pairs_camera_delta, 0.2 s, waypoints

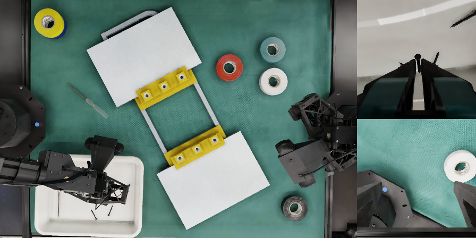R 276 23 669, -8 -1 100, -55 -84 -5, 70. L -207 201 825, -9 32 94, 98 20 3, 5. Camera 884, 2 2 -100

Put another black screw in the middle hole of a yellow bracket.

R: position x=+0 y=+0 z=+0 rotation rx=+0.0 ry=-0.1 rz=+0.1 grip=-1 | L: position x=+22 y=-37 z=-32 rotation rx=+2.1 ry=+17.2 rz=+6.0 grip=-5
